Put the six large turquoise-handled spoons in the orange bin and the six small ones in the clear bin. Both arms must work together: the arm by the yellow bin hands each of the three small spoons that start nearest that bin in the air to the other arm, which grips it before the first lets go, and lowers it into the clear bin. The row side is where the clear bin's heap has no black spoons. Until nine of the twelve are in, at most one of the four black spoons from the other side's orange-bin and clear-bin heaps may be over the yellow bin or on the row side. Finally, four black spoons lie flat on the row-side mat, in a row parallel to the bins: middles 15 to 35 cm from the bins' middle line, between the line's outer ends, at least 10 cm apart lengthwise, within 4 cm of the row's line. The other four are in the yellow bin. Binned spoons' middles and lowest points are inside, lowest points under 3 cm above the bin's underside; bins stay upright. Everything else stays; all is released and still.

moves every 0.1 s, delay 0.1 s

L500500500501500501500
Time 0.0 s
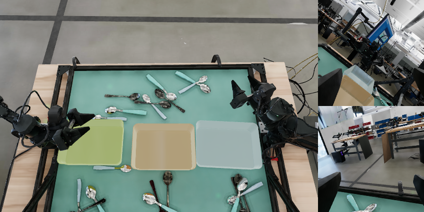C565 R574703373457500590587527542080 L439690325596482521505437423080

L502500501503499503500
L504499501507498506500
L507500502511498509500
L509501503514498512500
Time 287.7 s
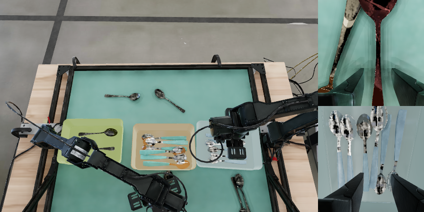C565 R564729320501600500507500600029 L491751271503600499406503467030

L499504500
L499503499
L500502500
hold
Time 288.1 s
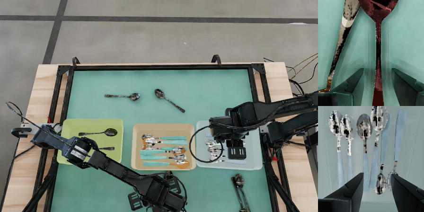C565 R564729320501600500507500600029 L491752271503600499406503467030

hold
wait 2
L500501500500500500470
L499501499500500500470
L499501500500500501483
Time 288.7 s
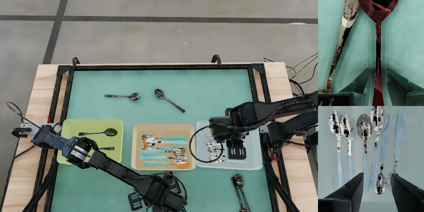C565 R564729320501600500507500600029 L491752271503600499406503467007

L500500500500500500494
L500500500500500500494
L500500500500500500494
L500494500
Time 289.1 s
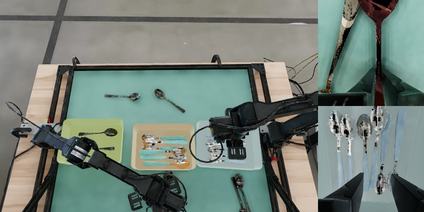C565 R564729320501600500507500600029 L491752271503600499406503467007

L499489501
L499485501
L499484500
L499484500
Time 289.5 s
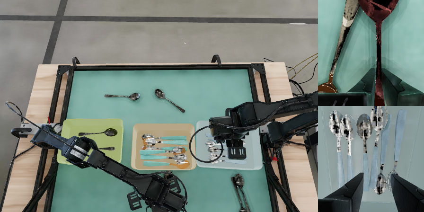C565 R564729320501600500507500600029 L490747271502600499406502467007

L498484500
L498484501
L498484501
L499490500
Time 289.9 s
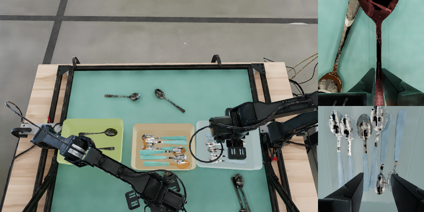C565 R564729320501600500507500600029 L490742271502600499406502467007

L500496500
hold
hold
hold
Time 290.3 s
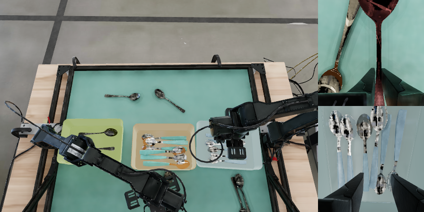C565 R564729320501600500507500600029 L490741271503600499406502467007

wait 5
L499498500
L495493503500497500494
L490487507500493500494
L485481511500489501494
L480477514499486501494
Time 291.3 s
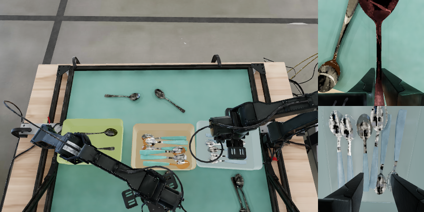C565 R564729320501600500507500600029 L486736274503600499409503459007

L473475516499484501494
L468473520500482500494
L463473522500480500494
L458475525500478501494
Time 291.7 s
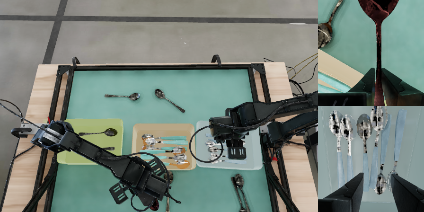C565 R564729320501600500507500600029 L474724281503600500421502438007

L453479526499477501494
L449483527499476501494
L447488528500476501494
L446492527500476500494
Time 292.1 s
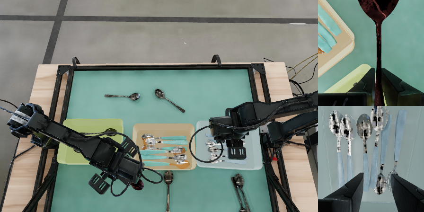C565 R564729320501600500507500600029 L454716293503600500446502416007

L446498527499477500494
L448504525499478501494
L451508522500479501494
L455511520500480500494
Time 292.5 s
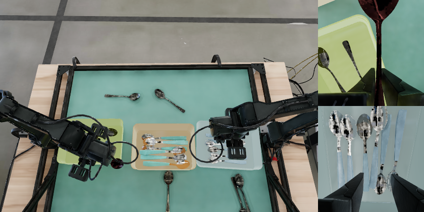C565 R564729320501600500507500600029 L433716303503600501474502403007

L461513518500482500494
L467514515499485500494
L473512511500488500494
L481510508500491500494
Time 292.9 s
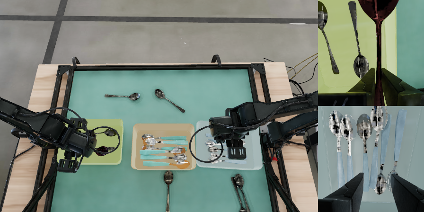C565 R564729320501600500507500600029 L419721309504600501496501400007

L489506505500495501494
L496503502
hold
hold
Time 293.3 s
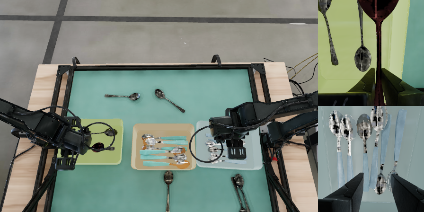C565 R564729320501600500507500600029 L417723311503600502501501400007

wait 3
L501505499
L503519498
L504535498
L504545499
L501547500
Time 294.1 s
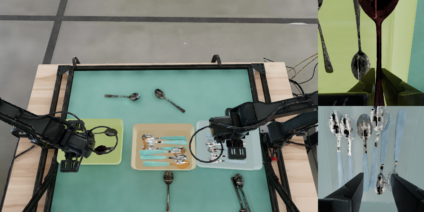C565 R564729320501600500507500600029 L418735310503600502500502400007

L497541501
L496526501
L498511501
hold
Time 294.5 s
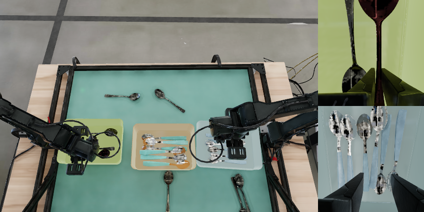C565 R564729320501600500507500600029 L417746310504600501500501400007

hold
hold
hold
L500500500500500500521
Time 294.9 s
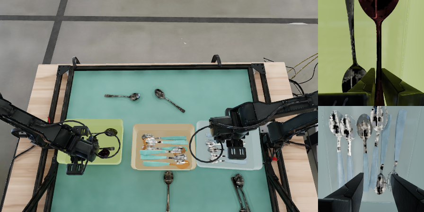C565 R564729320501600500507500600029 L417746310503600501500501400007

L500500500500500500521
L500500500500500500516
hold
hold
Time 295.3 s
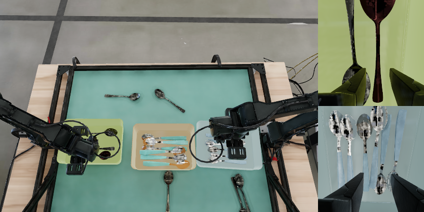C565 R564729320501600500507500600029 L417746310503600501500501400026

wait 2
L500494500
L500489500
L501487500
L500487500
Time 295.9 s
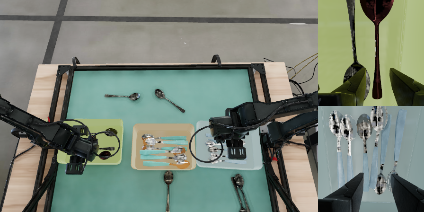C565 R564729320501600500507500600029 L417743311502600502500502400026

L500486500
L500487500
L500492500
L500497500
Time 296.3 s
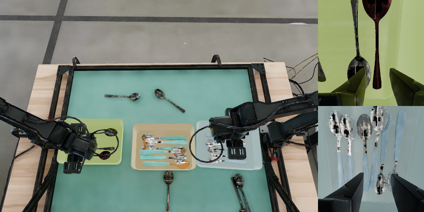C565 R564729320501600500507500600029 L417738311503600502500502400026

hold
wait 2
L502499499
L507496497499503499500
L513492493499507499500
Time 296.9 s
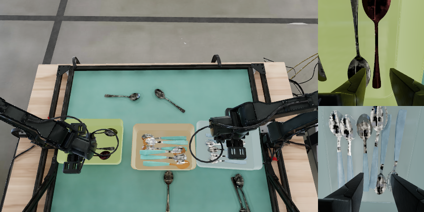C565 R564729320501600500507500600029 L418738310503600501500501400026

L520488490498511499500
L526486486498514499500
L532484484497516499500
L537484481497519498500
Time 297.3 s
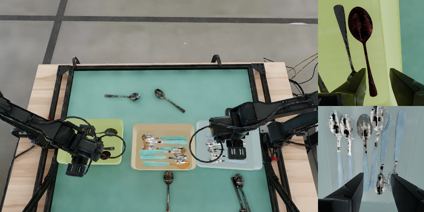C565 R564729320501600500507500600029 L428732305504600497481498402026

L542484479496521498500
L546485477497523497500
L549486475496525496500
L551490474496526496500
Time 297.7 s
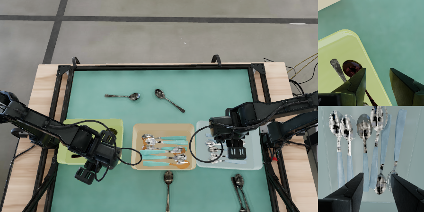C565 R564729320501600500507500600029 L446726296506599491451495413026

L552494474496527495500
L552497474497527494500
L552500475497527494500
L550503475497527494500
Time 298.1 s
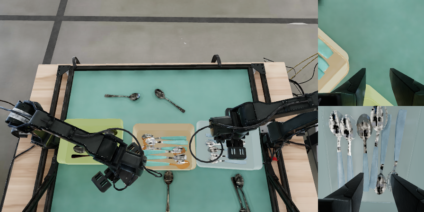C565 R564729320501600500507500600029 L468725285508598482422495437026

L548506476497526493500
L545510478497525493500
L541512481497524493500
L536513482497522493500
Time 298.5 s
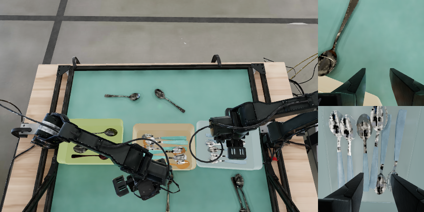C565 R564729320501600500507500600029 L486729275508596475405500468026

L531514484498520493500
L527514487499517494500
L522513489499515495500
L517511491499512496500
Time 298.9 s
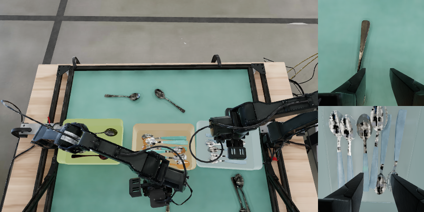C565 R564729320501600500507500600029 L497735270509595470401507493026

L511509494499509497500
L506505497499505498500
L502502499
hold
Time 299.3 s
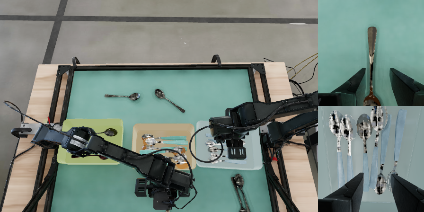C565 R564729320501600500507500600029 L500737268509594468401510501026

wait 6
L502505497497500501500
L504510495494501502500
L504510494493501502500
L503509495493501502500
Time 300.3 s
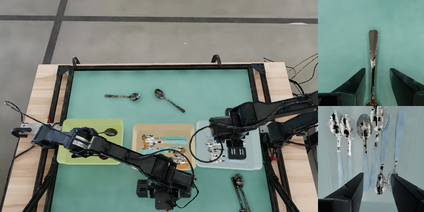C565 R564729320501600500507500600029 L501740266507592462400508501026

L502509495493501502500
L502510495493502502500
L501506498496501502500
L501505498496501502500
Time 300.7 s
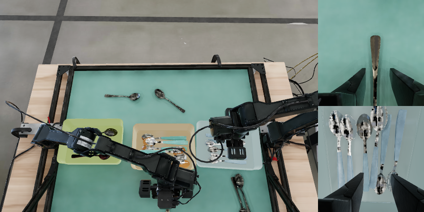C565 R564729320501600500507500600029 L502743265504589454400506502026

L501506498494501502500
L501508497493501502500
L501506498495501501500
L500505499496501501500
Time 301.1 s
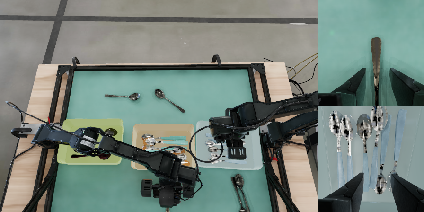C565 R564729320501600500507500600029 L503746264502585447400503502026

L500505499495501501500
L500505498494501502500
L500505499495500502500
L500503500497500501500
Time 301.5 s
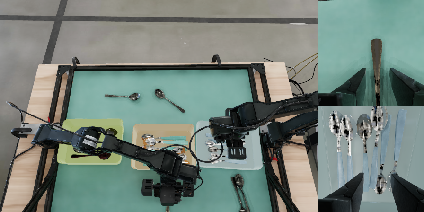C565 R564729320501600500507500600029 L503747263500581441400501503026

L499504500
L499504500
L500504500
L500504500
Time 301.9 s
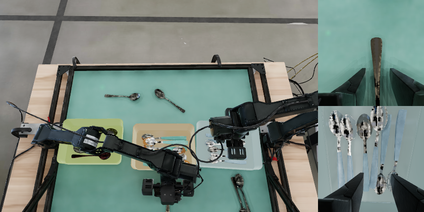C565 R564729320501600500507500600029 L503749264500580441400501502026

L500504500
L500504500
L500504500
L499505500
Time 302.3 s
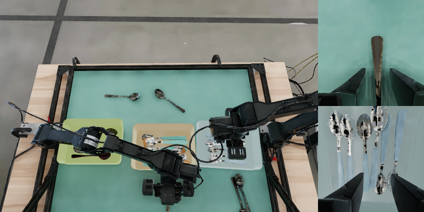C565 R564729320501600500507500600029 L503750263500580441400501502026

L499504500
L499504500
hold
hold
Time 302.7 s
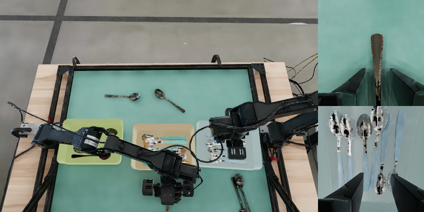C565 R564729320501600500507500600029 L503751264500580440400501502026

hold
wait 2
L500501500500500500473
L500501500500500500473
L500501500500500500486
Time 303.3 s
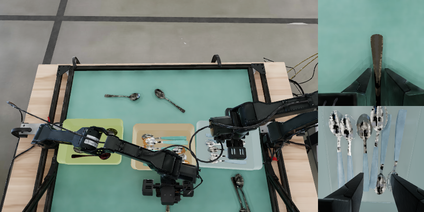C565 R564729320501600500507500600029 L503751263500580440400501502008

L500500500500500500492
L500500500500500500492
L500500500500500500492
L500495497
L500490494
L500491495
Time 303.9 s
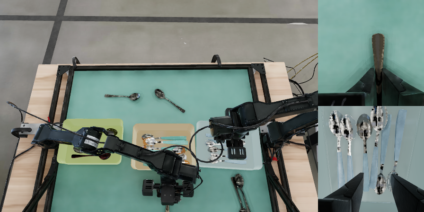C565 R564729320501600500507500600029 L503750262499580441400501503008

L500490495
L499487494
L500489495
L498489498
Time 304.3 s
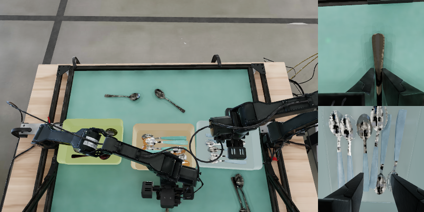C565 R564729320501600500507500600029 L502746260499580441400501503008

L497487500
L496485502
L496485502
L496485502
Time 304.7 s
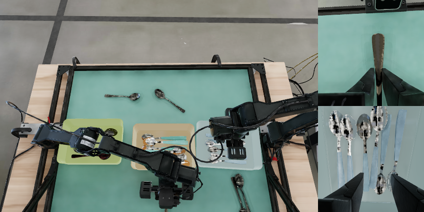C565 R564729320501600500507500600029 L501742261499580441400501503008

L496485502
L496485501
L496485502
L495484502
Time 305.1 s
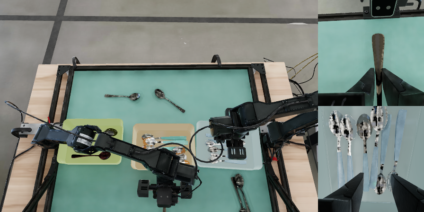C565 R564729320501600500507500600029 L499736261499580441400501503008

L496485503
L497491501
L499496500
hold
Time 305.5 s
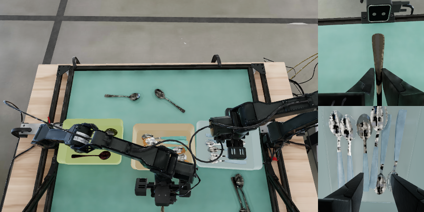C565 R564729320501600500507500600029 L498733262499580441400501503008

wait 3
L500498501
L499495505501498501492
L498490510502494501492
L496485515502491501492
L494481519503489501492
